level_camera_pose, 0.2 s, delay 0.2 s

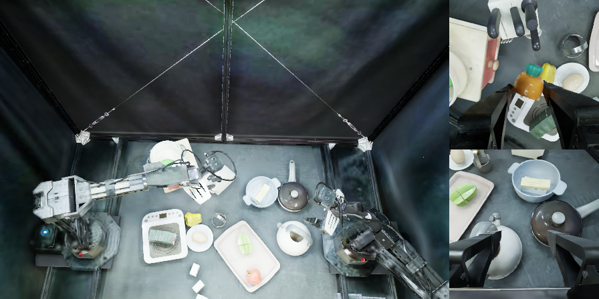R 305 1111 314, -66 70 27, 44 6 90, 59. L -85 1041 372, 9 98 20, 60 11 -79, 33. Camera 1247, 1 90 44, 100 -2 0
R576778328434570527544506590059 L479760343509598520560511421033

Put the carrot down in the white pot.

L468756358507596527583509445000
